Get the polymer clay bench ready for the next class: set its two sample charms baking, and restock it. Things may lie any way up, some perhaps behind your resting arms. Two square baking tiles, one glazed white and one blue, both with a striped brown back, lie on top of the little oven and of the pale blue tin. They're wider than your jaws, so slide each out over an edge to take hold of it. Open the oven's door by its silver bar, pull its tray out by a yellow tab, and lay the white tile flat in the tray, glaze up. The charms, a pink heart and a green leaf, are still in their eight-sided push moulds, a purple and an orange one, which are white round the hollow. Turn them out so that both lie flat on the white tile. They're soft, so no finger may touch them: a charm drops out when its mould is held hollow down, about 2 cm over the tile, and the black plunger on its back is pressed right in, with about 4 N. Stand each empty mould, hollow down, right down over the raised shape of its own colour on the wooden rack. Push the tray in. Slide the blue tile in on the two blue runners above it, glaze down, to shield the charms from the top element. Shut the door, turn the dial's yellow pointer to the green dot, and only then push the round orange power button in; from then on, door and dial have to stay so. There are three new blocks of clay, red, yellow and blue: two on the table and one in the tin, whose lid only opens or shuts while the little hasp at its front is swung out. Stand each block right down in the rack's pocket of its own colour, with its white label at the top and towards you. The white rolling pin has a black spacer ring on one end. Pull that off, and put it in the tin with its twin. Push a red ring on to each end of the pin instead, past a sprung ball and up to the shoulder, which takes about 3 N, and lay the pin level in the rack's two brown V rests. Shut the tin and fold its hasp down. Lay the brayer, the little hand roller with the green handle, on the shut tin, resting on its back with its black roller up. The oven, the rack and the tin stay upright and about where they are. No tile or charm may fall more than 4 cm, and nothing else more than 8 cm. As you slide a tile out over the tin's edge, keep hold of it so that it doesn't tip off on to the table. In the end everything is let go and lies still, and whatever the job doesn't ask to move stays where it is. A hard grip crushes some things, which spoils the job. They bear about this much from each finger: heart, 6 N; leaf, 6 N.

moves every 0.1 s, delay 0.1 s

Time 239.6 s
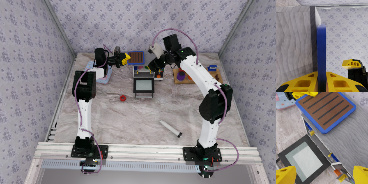C558 R510674404447574542557495582063 L476689429598502518503400496007

R505518480490476498500 L482439496514497500494
R505515486491485499500 L478445483510490500494
R504514489492493499500 L476455471506483499494
R502513490492497499500 L476471459501478499494
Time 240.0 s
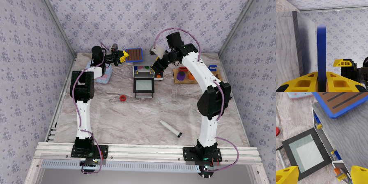C558 R512675403443575532544496589060 L471681426597502525503400494007

R501511490493499499500 L476481459501476499494
R501511490493499499500 L478486463501474499494
R501512490492499499500 L479486464502473499494
R501512490492499499500 L484484466504472499494
